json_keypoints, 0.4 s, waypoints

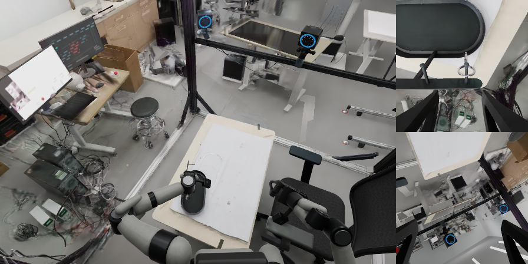R 282 -252 501, 79 12 -60, 23 85 47, 89. L 411 136 250, 3 8 -100, -99 13 -2, 46. Camera -89 72 1293, 65 1 -76, -2 -100 -2
{"right": {"points": [186.9, -265.9, 573.3, 269.2, -298.6, 475.6, 294.6, -205.5, 526.8]}, "left": {"points": [406.4, 125.9, 369.4, 377.7, 140.2, 249.1, 443.5, 131.8, 250.7]}}

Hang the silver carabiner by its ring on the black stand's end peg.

{"left": {"points": [405.5, 123.5, 367.0, 373.5, 138.0, 247.5, 439.4, 129.8, 247.4]}}
